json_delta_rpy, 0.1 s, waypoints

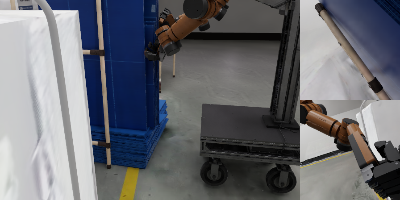R 624 -77 963, 5 100 -8, -51 10 85, 141, tips -88 -47 166, -174 -199 126, -151 -223 122, -37 -91 43, -19 -109 36. L 673 53 841, 100 -5 0, -5 -99 11, 0, tips -103 88 133, -84 93 128, -43 76 100, -37 91 43, -18 109 35. Base. Camera 315 1777 1162, 17 -92 -34, -98 -18 0

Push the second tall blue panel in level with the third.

{"right": {"position": {"x": -0.4, "y": 0.4, "z": 0.4}, "rotation": {"roll": -0.2, "pitch": -0.1, "yaw": -0.1}, "thumb": {"thumb_x": -1.2, "thumb_y": -0.6, "thumb_z": -0.1}, "index": {"index_x": -0.6, "index_y": -0.6, "index_z": -0.6}, "middle": {"middle_x": -0.5, "middle_y": -0.4, "middle_z": -0.6}, "ring": {"ring_x": -0.4, "ring_y": -0.2, "ring_z": -0.7}}, "left": {"position": {"x": 1.3, "y": 0.4, "z": -0.1}, "rotation": {"roll": 0.2, "pitch": -0.1, "yaw": 0.2}, "thumb": {"thumb_x": -0.1, "thumb_y": 0.4, "thumb_z": -0.6}, "index": {"index_x": -0.6, "index_y": 0.6, "index_z": -0.4}, "middle": {"middle_x": -0.4, "middle_y": 0.3, "middle_z": -0.5}, "ring": {"ring_x": -0.5, "ring_y": 0.4, "ring_z": -0.9}, "little": {"little_x": -0.5, "little_y": 0.3, "little_z": -1.0}}, "base": {"forward": 0.0, "left": 0.0, "turn_left": -0.1}}
